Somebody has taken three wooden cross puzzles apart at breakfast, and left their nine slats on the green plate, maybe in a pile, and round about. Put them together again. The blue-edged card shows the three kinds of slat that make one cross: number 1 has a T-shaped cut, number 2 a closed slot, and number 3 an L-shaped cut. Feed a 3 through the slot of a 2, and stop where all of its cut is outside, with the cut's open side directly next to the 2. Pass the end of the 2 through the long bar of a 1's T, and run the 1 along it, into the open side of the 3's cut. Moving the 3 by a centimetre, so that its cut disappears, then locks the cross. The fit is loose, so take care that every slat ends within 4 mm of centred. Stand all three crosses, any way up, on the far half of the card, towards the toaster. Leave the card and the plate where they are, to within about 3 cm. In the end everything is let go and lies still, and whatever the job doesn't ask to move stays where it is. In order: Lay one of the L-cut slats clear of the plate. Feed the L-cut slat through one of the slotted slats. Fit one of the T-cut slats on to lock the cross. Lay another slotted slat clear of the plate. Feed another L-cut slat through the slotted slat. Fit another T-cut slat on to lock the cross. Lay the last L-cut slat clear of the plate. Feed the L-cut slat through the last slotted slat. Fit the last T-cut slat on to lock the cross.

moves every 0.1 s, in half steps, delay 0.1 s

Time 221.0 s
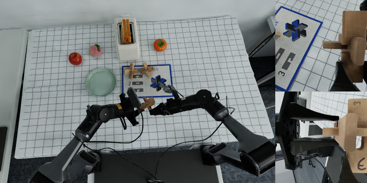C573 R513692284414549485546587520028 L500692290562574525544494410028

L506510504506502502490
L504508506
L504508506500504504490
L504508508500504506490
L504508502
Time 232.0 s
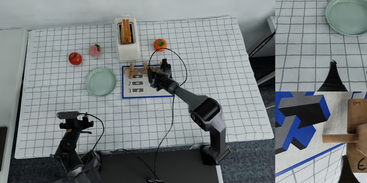C573 R541729356530574560485441580028 L429707284495572570600500507044

R504506496
R504506496
R504506496
R502506496
R502506496
R502504498
R502504498
R502504498
R502504498
R502504498
R502504498
R502504498
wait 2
R500502498498500500529
R500502498498500500529
R500502500500500500523
R491482510506498504500
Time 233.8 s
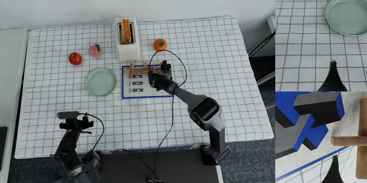C573 R542732354533576557485445582053 L429707284495572570600500507044

R489472515508498506500
R489472515508498504500
R489474513508498504500
R490452493508498504500
R490436471506498504500
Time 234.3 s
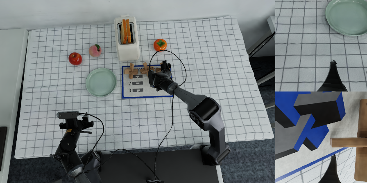C573 R542731354532575557485444582055 L429707284495572570600500507044

R507430454500504504490
R521438443494506504490
R566460438485520511495
R602476438479530519500
R624488435476538529500
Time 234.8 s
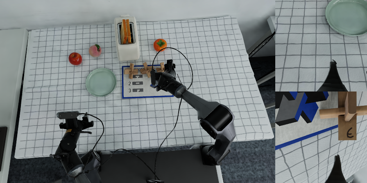C573 R546717347530577556493443582046 L429707284495572570600500507044

R630492431476542533500
R619494421480544539500
R609494414484544543500
R593494407489546549500
R582492404495546552500
